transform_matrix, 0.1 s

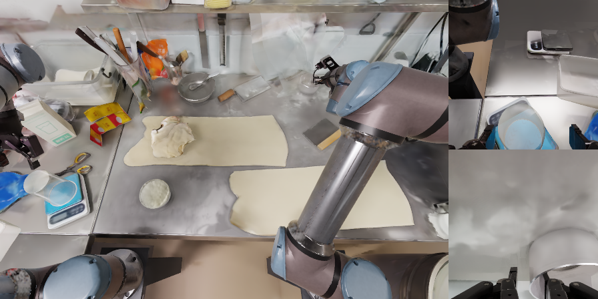R 824 -473 42, 64 -1 -77, 0 100 -1, 30. L 286 597 229, -59 8 -80, 7 100 4, 87. Camera 63 -15 781, 46 1 -89, 1 -100 -1
right matrix: -0.767 0.002 0.642 0.824 -0.002 1.000 -0.006 -0.473 -0.642 -0.006 -0.767 0.042; gripper: 0.030
left matrix: -0.805 0.068 -0.589 0.286 0.029 0.997 0.076 0.597 0.593 0.044 -0.804 0.229; gripper: 0.087

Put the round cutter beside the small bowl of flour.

right matrix: -0.767 0.001 0.642 0.824 -0.003 1.000 -0.005 -0.473 -0.642 -0.005 -0.767 0.038; gripper: 0.000
left matrix: -0.805 0.068 -0.589 0.286 0.027 0.997 0.078 0.598 0.593 0.046 -0.804 0.229; gripper: 0.088
